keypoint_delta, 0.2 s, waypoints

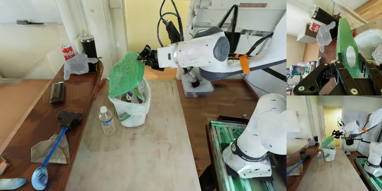R -5 360 597, -66 46 59, 61 79 7, 33. Camera 726, 0 69 72, 100 0 0

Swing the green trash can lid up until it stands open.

R466471498537546506501489502
